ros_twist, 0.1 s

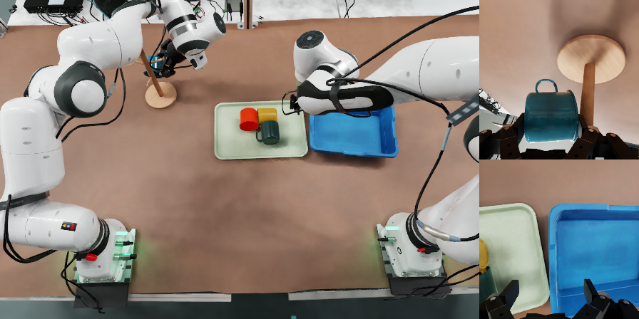R 417 -218 134, -3 -22 -98, -12 -97 22, 89. L 645 366 138, 7 75 -66, -98 -6 -18, 70. Camera -116 36 1043, 37 1 -93, -2 -100 -2

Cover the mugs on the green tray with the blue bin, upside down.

right_twist: {linear: {x: 0.000, y: 0.000, z: 0.000}, angular: {x: 0.00, y: 0.00, z: 0.00}}
right_gripper: {position: 0.089}
left_twist: {linear: {x: 0.103, y: -0.002, z: 0.063}, angular: {x: -0.20, y: 0.01, z: -0.04}}
left_gripper: {position: 0.030}
